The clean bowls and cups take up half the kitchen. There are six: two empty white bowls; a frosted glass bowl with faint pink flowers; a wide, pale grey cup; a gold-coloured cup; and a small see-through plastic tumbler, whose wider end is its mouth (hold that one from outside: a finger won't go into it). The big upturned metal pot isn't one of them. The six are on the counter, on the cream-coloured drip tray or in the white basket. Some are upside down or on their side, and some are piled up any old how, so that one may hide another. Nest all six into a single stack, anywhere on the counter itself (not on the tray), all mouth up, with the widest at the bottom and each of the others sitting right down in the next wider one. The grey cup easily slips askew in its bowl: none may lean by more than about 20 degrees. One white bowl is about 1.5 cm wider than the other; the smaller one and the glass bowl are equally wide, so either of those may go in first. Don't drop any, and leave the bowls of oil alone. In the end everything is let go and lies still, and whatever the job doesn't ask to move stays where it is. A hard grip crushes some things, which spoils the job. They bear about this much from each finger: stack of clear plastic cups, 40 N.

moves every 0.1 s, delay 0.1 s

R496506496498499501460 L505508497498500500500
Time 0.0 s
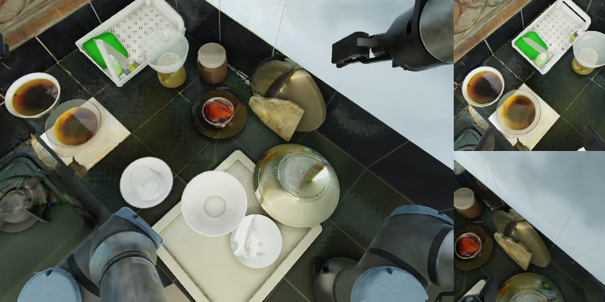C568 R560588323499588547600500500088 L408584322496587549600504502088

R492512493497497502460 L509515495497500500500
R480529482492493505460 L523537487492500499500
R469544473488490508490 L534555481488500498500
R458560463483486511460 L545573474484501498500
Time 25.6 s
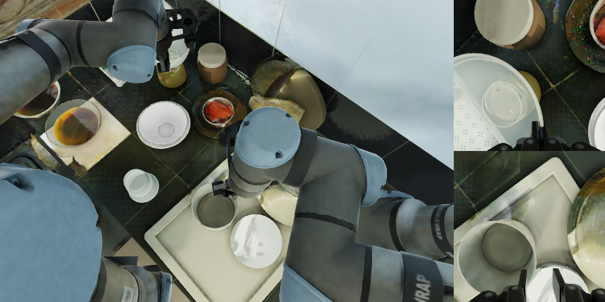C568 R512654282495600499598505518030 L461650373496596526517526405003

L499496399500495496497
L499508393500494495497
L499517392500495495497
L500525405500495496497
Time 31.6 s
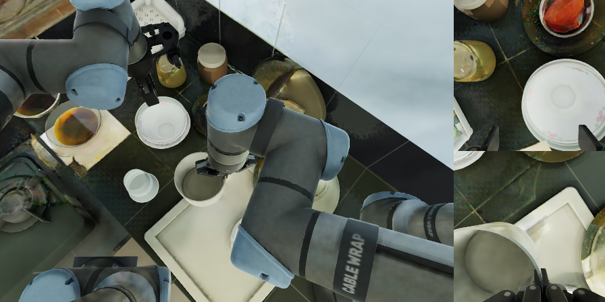C568 R501651296495600499598505519003 L455642351498599515536514408083

R444449588500498500497 L453449594489489498500
R442460591 L444450585490489498500
R443485589 L440457568491491498500
R445507586 L440463554493492498500
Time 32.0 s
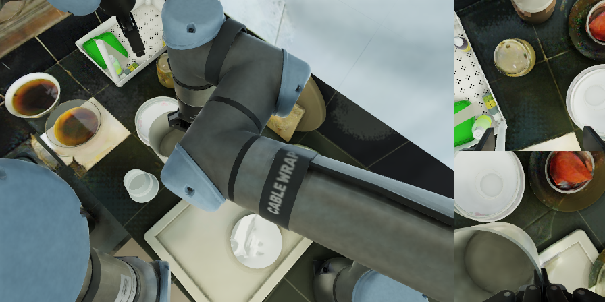C568 R488638316495600499598505520003 L445630374498600506545506411087

R454525573 L450473538494494499500
R461536561 L460481527496496499500
R472534545 L474488516497497499500
R480530532 L484494510
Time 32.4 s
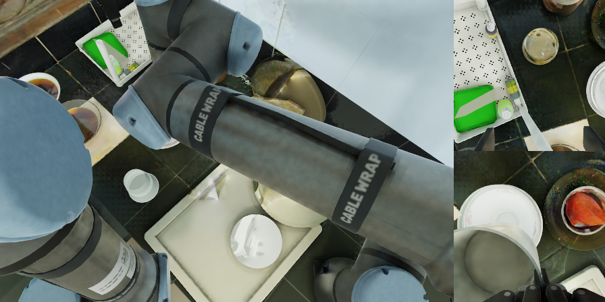C568 R476642335495600499598505520003 L433622385499600501550501413087

R487520520 L491497505
R492512512 L495499503
R496506506 L497500501
R498502503 L498500501
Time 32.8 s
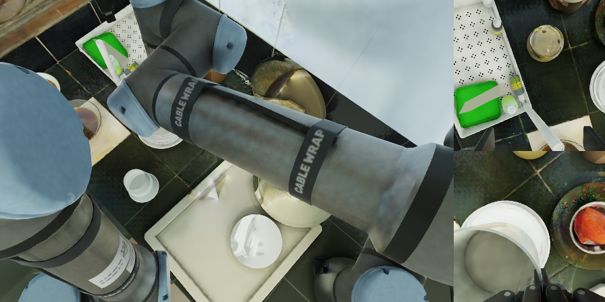C568 R473647340495600499598505520003 L430621386500600500551500414087

R499500502
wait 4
R498509503
R496519506501499500497
R496529506
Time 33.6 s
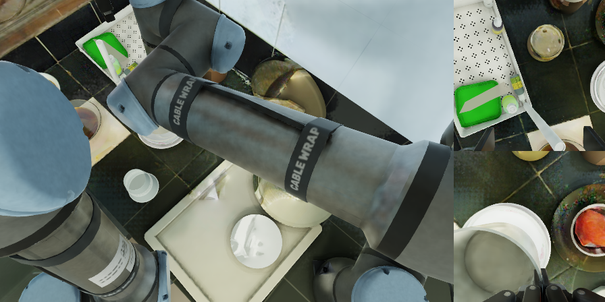C568 R472648341495600499598505520003 L430621387500600499551499414087

R498537505
R499535503
R500532502
R501523501500500500514
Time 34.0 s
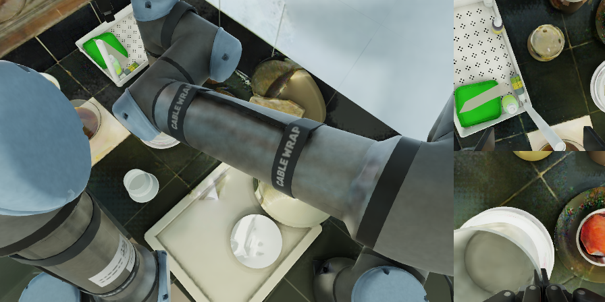C568 R471656343495600500598505521003 L430621387500600499551499414087

R501515500500500500514
R501509500500500500514
R501505499500500500514
R501503499
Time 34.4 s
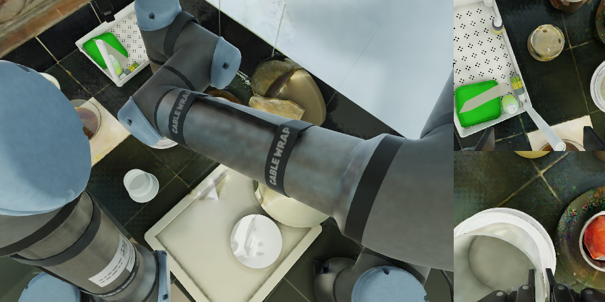C568 R471660343495600500598505521016 L430621387500600499551499414087

R501502499
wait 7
R500490500
R500480500
R502461497502499504513
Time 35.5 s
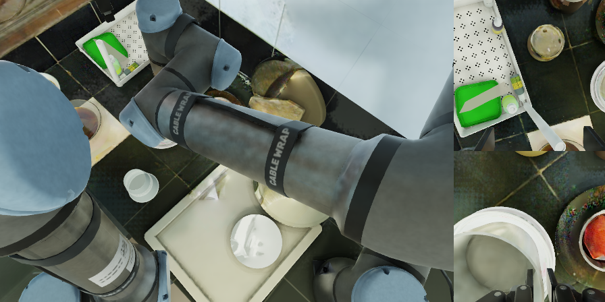C568 R472660343495600500598505521017 L430621387500600499551499414087

R503443494504497509513
R505437484510491521513 L505506501
R507435475516486531513 L509513502
R509436468521481540500 L523530505
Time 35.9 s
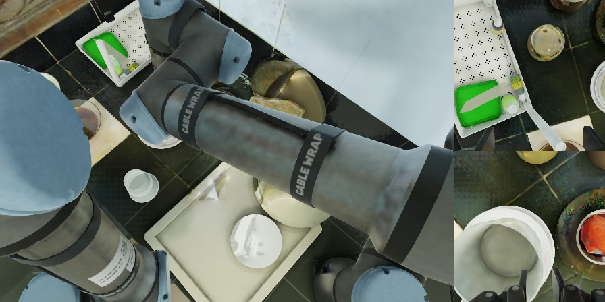C568 R472649341488599503596511524030 L430621387500600499551500414087

R511436462525478546500 L535546507
R512435459527477549500 L547563510
R513435457528476551500 L555573512
R514434455528476551500 L557576512
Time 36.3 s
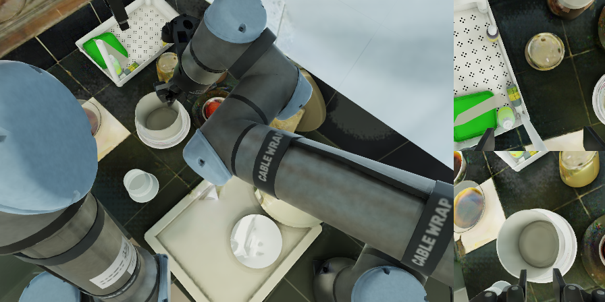C568 R474634333452586516581538544030 L437630388500600500551500414087

R515434454529475552500 L557576512
R515436456527476549500 L551568510
R515439457526478547500 L544560509
R514448462523481540500 L534546507
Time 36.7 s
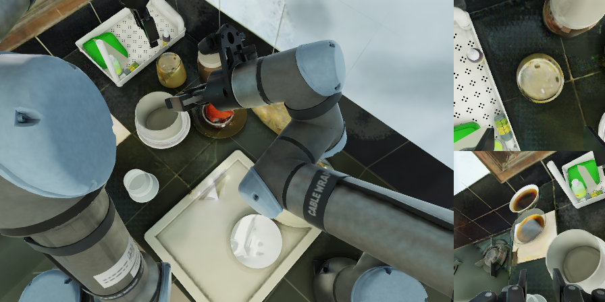C568 R476618323417553519550553568030 L451648391500600500551500414087

R513456467520484534500 L525534505
R511467474515487526500 L516522503
R508476481512491519500 L510514501
R506485488507494512500 L505508500
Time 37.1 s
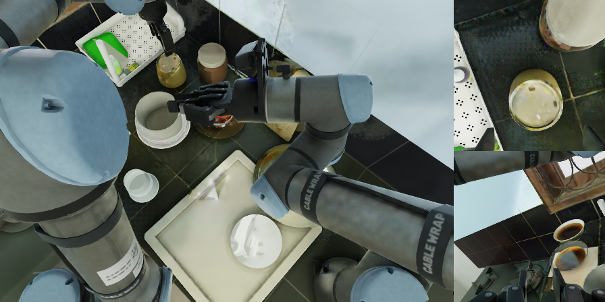C568 R479607315404523513523551583030 L457656393500600500551500414087

R503492493504497507500 L503505500
R502496497502498504500 L502504500
R501499499 L501503500
L501503500
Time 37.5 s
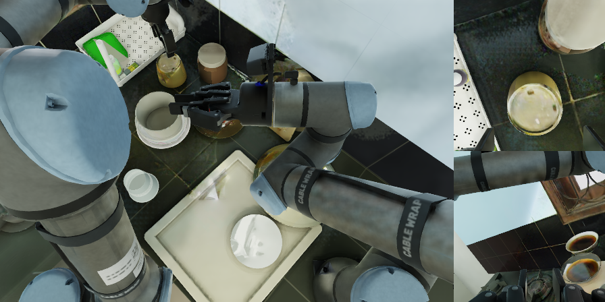C568 R480604312402515510516549586030 L458657393500600500551500414087

L500502500
L500502500
hold
hold
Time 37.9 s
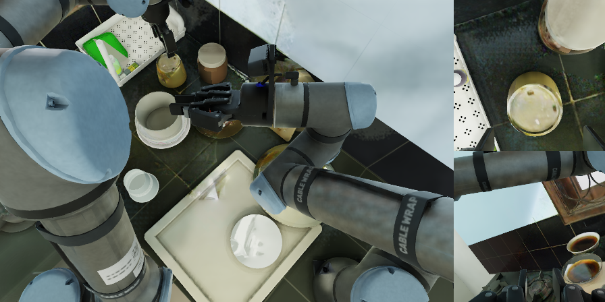C568 R480604312401514509515549586030 L458658393500600499551500414087

hold
L500511500
L500520500501500500500
L500529501
L500536501501500499500
L500537501
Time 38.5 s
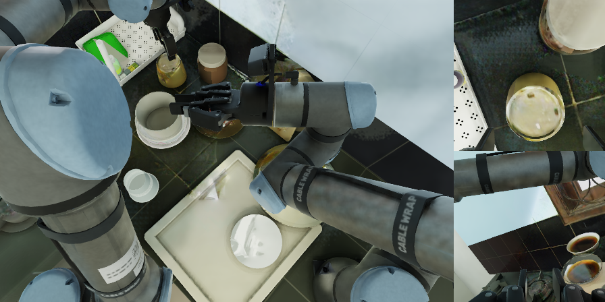C568 R480604313401514509515549586030 L458662393500600500551500414087

L500537500
L500536500
L499535500
L499531500
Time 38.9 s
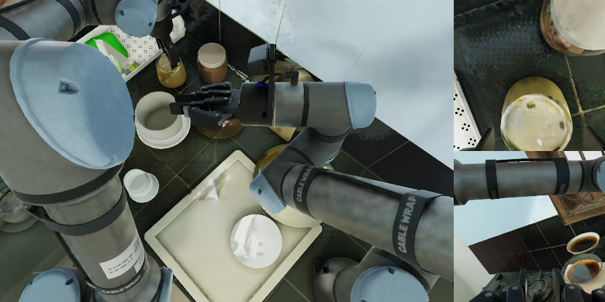C568 R480604313401514509515549586030 L459671393501600500551500414087

L499527500
L499519500
L499513500
L499507500
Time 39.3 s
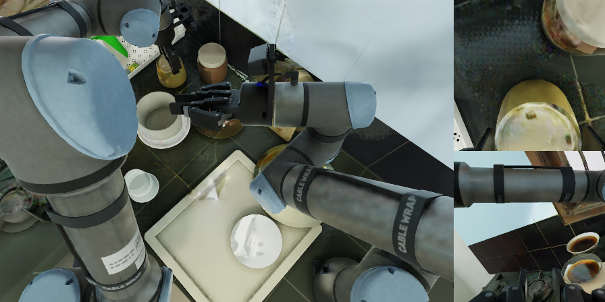C568 R480604313401514509515549586030 L459677393501600500551500414087

L499504500
L499502500500500500460
L499501500500500500460
L499500500500500500460
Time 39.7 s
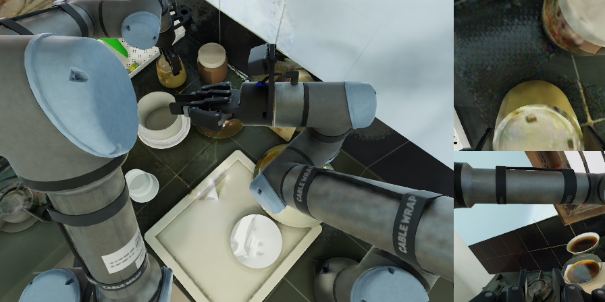C568 R480604313401514509515549586030 L459678393501600500551500414087

hold
L499500499500500500460
L499500499500500500460
L500490499500500500460
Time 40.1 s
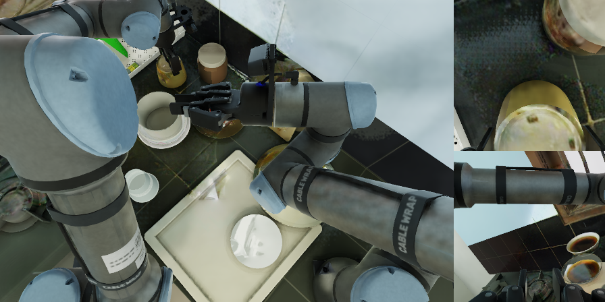C568 R480604313401514509515549586030 L459678393501600500551500414085

L500481499
L500456494500500496490
L500433490501500492490
L499417472501500480490
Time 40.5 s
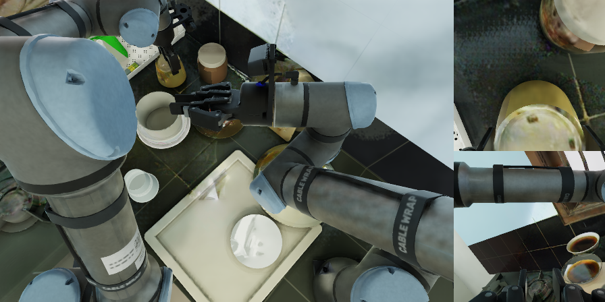C568 R480604313401514509515549586030 L458675392502600500551499414085

L498409456501500469490
L497406442501500460490
L497405432501500454490
L497406425502500449490
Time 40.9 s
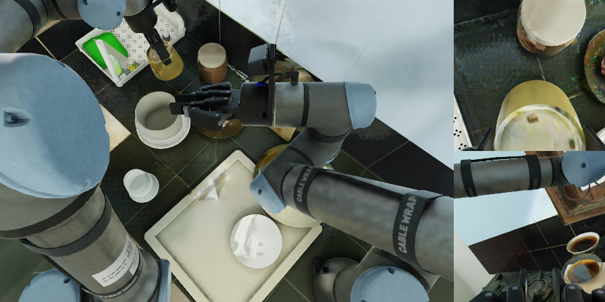C568 R480604313401514509515549586030 L458655383524597499549487414085

L497407421502499446490
L497414417502499442490
L496421414502499440490
L495434413502498438490
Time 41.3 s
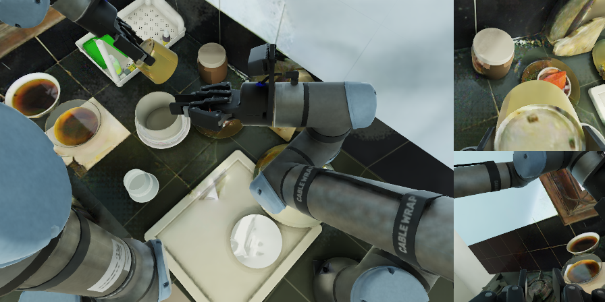C568 R480604313401514509515549586030 L457634364563577498538467414085

L494444413503497437490
L494455419502496441490
L493463425502496444490
L494470436502496452490
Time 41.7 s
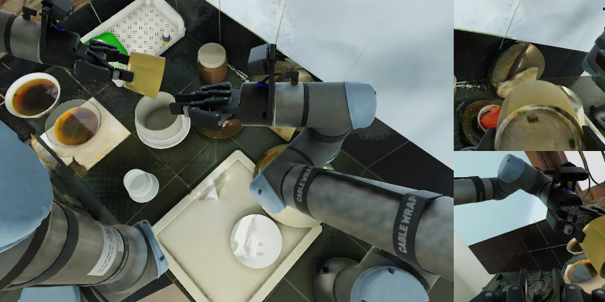C568 R480604313401514509515549586030 L455621342593537498517453414085

L494476446502497459490
L495482459501498469490
L496486470501499477490
L498491481500499486490
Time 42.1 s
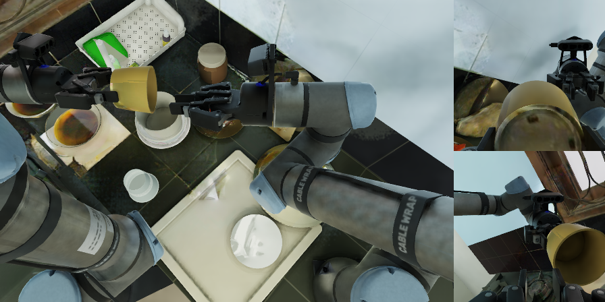C568 R480604313401514509515549586030 L454615328600502500501450413085

L499495489500500492490
L499497494500500496490
L500498497
hold
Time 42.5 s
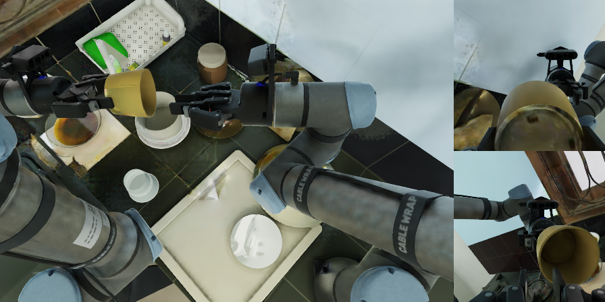C568 R480604313401514509515549586030 L453614324600493501497450413085

hold
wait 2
R491502501
R483503502
R468506503
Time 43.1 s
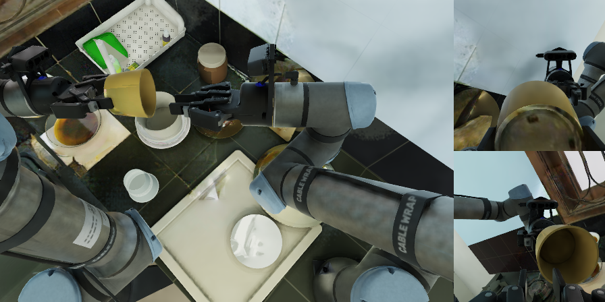C568 R479604313401514509515549586030 L453613324600492501497450413085

R456508505501501501500
R451509505
R450509505
R458507504
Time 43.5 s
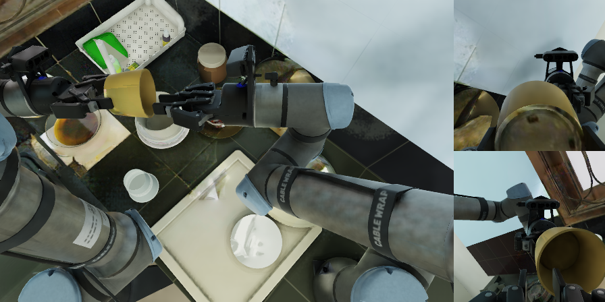C568 R470606314401514510515549586030 L453613324600492501497450413085

R465505503
R477503502
R485502502
R492501501500500500470
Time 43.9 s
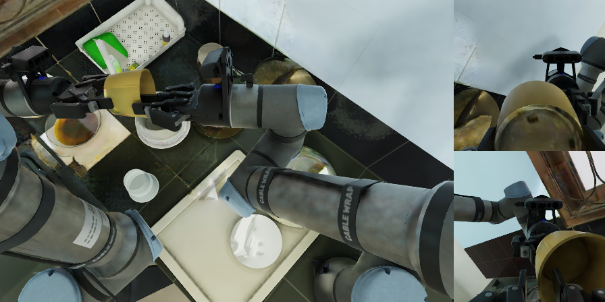C568 R462608315401513510515548586030 L453613324600492501497450413085

R496501501500500500470
R498500500500500500470
hold
R499500500500500500484
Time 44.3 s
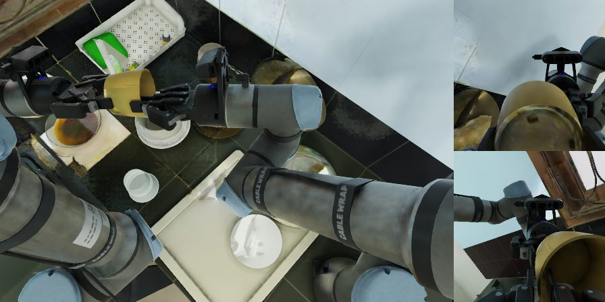C568 R460608315401513510515548586011 L453613324600492501497450413085

R499500501500500500493
R499500501500500500493
R499500501500500500493 L500500500500500500514
hold
